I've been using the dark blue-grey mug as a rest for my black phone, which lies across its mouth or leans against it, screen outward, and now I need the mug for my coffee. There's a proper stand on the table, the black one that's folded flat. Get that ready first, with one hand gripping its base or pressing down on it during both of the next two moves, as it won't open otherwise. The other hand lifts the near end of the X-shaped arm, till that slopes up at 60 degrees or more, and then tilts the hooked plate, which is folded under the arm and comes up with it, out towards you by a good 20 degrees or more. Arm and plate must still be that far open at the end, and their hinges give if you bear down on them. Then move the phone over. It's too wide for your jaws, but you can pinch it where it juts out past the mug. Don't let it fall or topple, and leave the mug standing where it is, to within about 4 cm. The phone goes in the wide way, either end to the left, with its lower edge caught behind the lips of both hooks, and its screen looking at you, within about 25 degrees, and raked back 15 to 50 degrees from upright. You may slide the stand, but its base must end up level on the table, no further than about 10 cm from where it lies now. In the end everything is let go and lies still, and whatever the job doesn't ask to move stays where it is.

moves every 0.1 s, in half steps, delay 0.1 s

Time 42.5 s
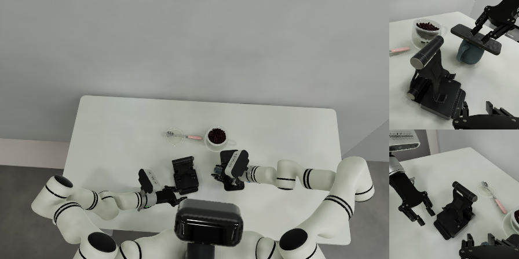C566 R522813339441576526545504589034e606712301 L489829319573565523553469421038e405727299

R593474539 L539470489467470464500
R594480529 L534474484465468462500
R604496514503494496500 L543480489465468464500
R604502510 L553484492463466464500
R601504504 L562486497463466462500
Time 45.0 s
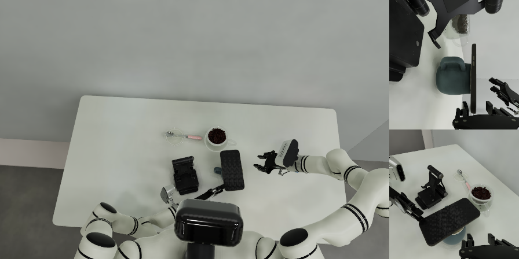C566 R560808346441576528545502589034e616703290 L528820324584524548521403512038e431755285

L521504508
L519502506
L511502505
L510504503
L513506505
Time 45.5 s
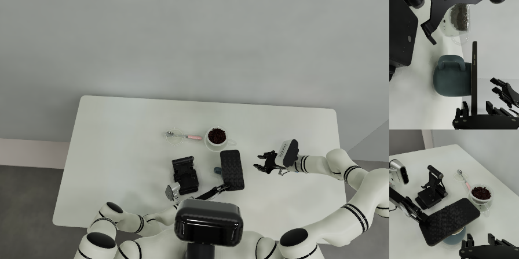C566 R560808346441576528545502589034e616703290 L532821326584524548521403512038e435755286

L517504504
L515502504
L508502503
L504500500
hold
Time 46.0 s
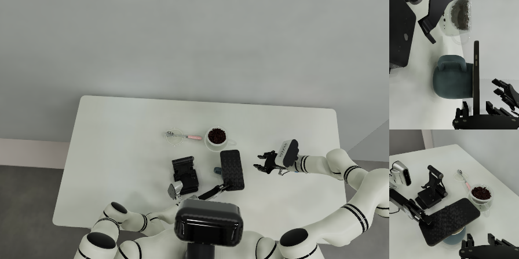C566 R560808346441576528545502589034e616703290 L534822327584524548521403512038e438756286

hold
hold
hold
L500502500500500500463
L500500500500500500463
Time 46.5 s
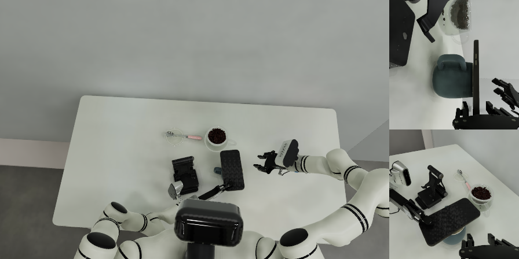C566 R560808346441576528545502589034e616703290 L534822327584524548521403512031e438756286

L502500500500500500476
L500504498498500500486
L500504498498500500486
L500504498500500500486
L500498498
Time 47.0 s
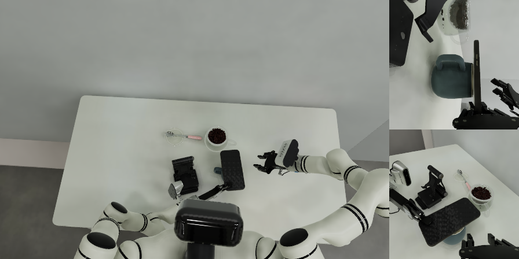C566 R560808346441576528545502589034e616703290 L535821327584523548520403511015e438755286

L500492498
L498478500
L498468502
L496460502500500500488
L494460503498500500490
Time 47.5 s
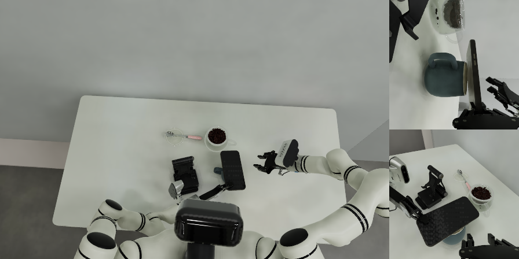C566 R560808346441576528545502589034e616703290 L535817326584524548521403512011e434754288

L497468506500500498490
L497482508502498498490
L499490508
L503488506
L503488506
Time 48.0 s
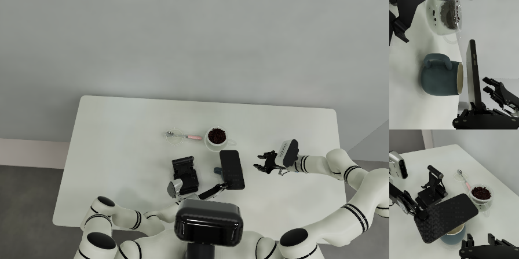C566 R560808346441576528545502589034e616703290 L534814327584526547522403513011e430752289

L503488506
L502490504
L502494502
L500496502
hold
hold
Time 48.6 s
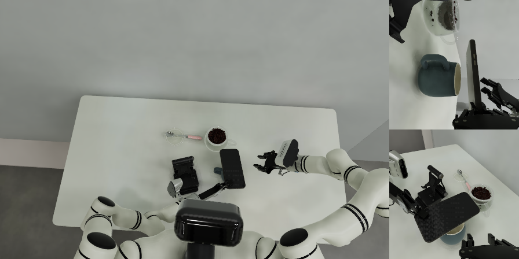C566 R560808346441576528545502589034e616703290 L535813327584524548521403512011e429750291

hold
L471490493512520513490
L440482489521540526490
L417482500528546533490
L416482504528546533490
L419478500528548531490
L420476502528548531490
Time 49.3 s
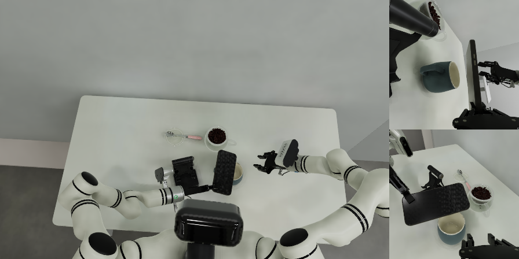C566 R560808346441576528545502589034e616703290 L520809322590537522540410485011e420732305

L423476511530546529490
L426478519530546529490
L425488533530546529490
L427494545530546529490
L427496547530548529490
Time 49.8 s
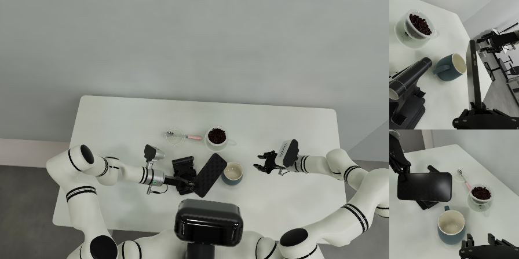C566 R560808346441576528545502589034e616703290 L500806324581558495547429447011e423707316

L431496545528548529490
L431496545528548529490
L431498543528548529490
L432512540528548529490
L433526542527546527490
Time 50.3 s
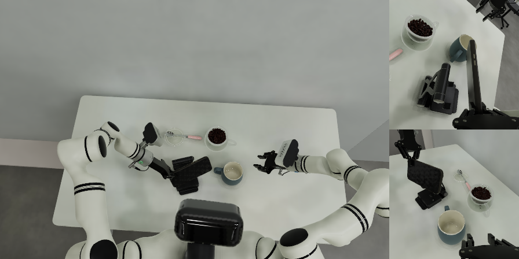C566 R560808346441576528545502589034e616703290 L480807333557580481532457416011e434696320

L463518525514526516490
L493506509505506505490
L504498503
L501498508
L501498512
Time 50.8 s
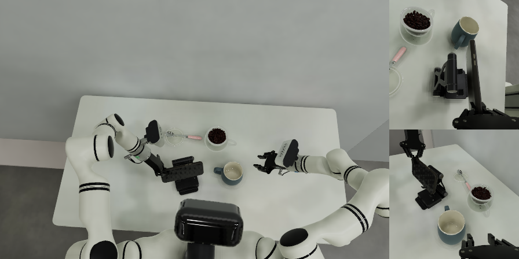C566 R560808346441576528545502589034e616703290 L473810336545587479521467408011e438696320

L501500510
L501500506
hold
hold
hold
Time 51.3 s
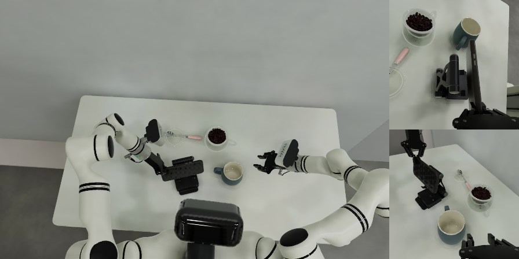C566 R560808346441576528545502589034e616703290 L473810337546587480522468408011e438696320

hold
L500506502
L500512504
L500512502
L500514498
L500514500
L500514500
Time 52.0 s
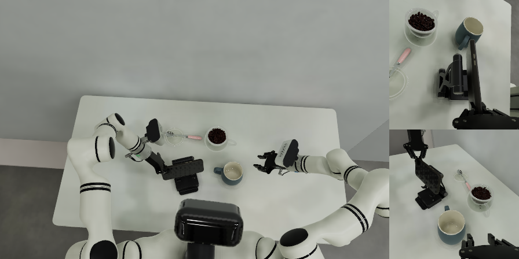C566 R560808346441576528545502589034e616703290 L473812339546587481522468408011e439699320

L500514500498500498490
L500516500
L500516498
L502514496
L500516496
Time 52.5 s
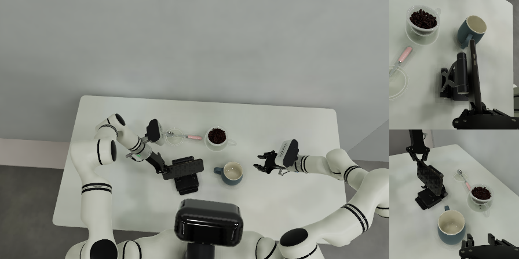C566 R560808346441576528545502589034e616703290 L474815340546587481522468408011e439704320

L500514496
L499514494
L499516494
L500516496
L500512496
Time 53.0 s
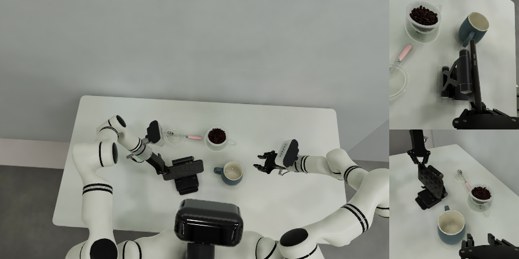C566 R560808346441576528545502589034e616703290 L473818340546587481522468408011e439707320

L500510496
L500508496
L500508496
L498506498
L498506498
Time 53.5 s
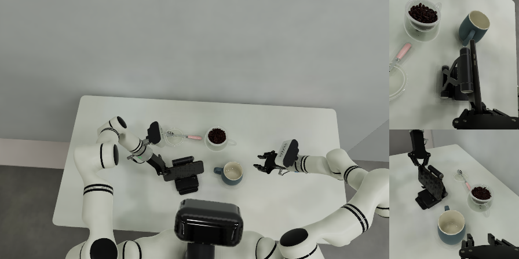C566 R560808346441576528545502589034e616703290 L474820340546586480521468408011e439710320

L498504498
L498504496
L498502498
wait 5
L500500500500502500540
L500500500500502500540
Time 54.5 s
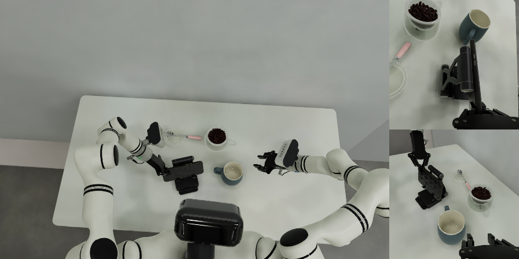C566 R560808346441576528545502589034e616703290 L473820340546586480521467408015e439710319

L500502498498500500540
L500502496498500500520
L500502498500500500507
hold
L500498504
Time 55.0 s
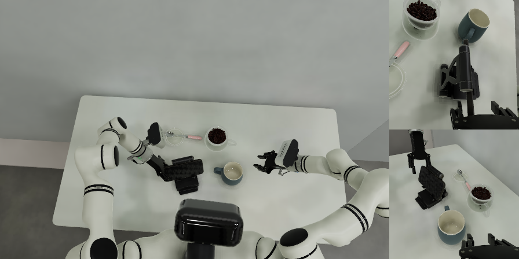C566 R560808346441576528545502589034e616703290 L473821339546586479521467408058e439711319

L500498504
hold
hold
L500498502
hold
L500500502
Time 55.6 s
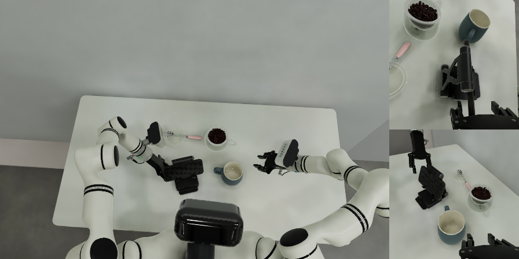C566 R560808346441576528545502589034e616703290 L473820339546586480521467408058e439711319

hold
L496498500
L492496501
L486474502
L480452500
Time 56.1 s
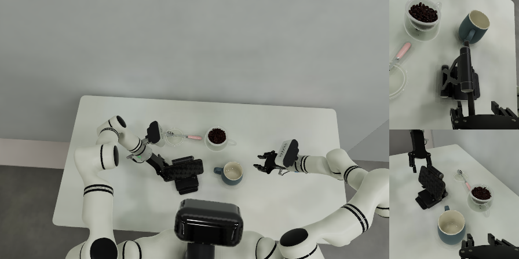C566 R560808346441576528545502589034e616703290 L473819339547586479521466408058e438710319

L476442503
L472442501
L465450492
L458456487
L456462483
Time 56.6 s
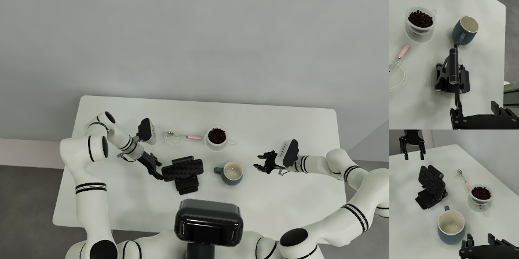C566 R560808346441576528545502589034e616703290 L467807336547586479521466408058e434696320

L456462483
L473476493
L488490503
hold
hold
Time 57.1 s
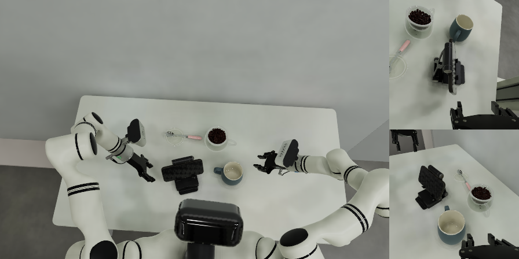C566 R560808346441576528545502589034e616703290 L460801333546586480521467408058e430688318

hold
hold
hold
hold
hold
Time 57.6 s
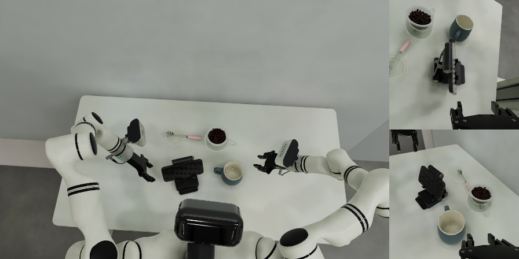C566 R560808346441576528545502589034e616703290 L460801333546586480521467408058e430688318

hold
hold
hold
hold
hold
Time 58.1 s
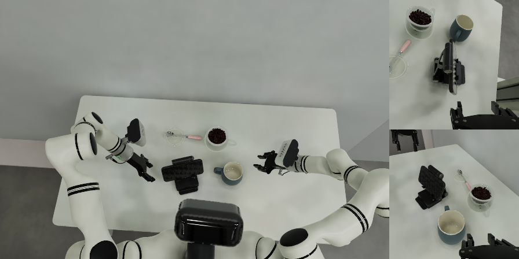C566 R560808346441576528545502589034e616703290 L460801333546586480521467408058e430688318

done
